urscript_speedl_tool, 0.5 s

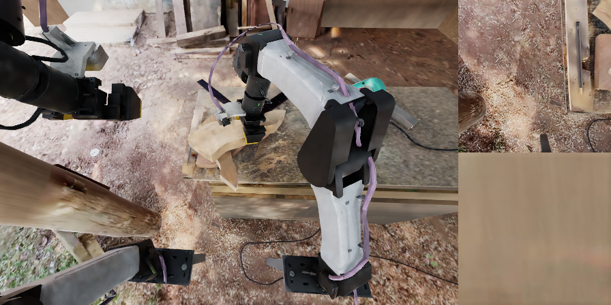R 37 413 332, -17 98 -12, -28 7 96, 79. L -249 236 247, 4 88 48, 100 -2 -4, 94. Camera 545, -2 85 52, 100 3 0

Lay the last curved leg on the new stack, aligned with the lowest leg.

speedl(in_tool([0.026, 0.018, 0.075, 0.01, 0.00, 0.00]), a=5) # right
rq_move(153) # right
speedl(in_tool([0.000, 0.000, 0.000, 0.00, 0.00, 0.00]), a=5) # left
rq_move(0) # left
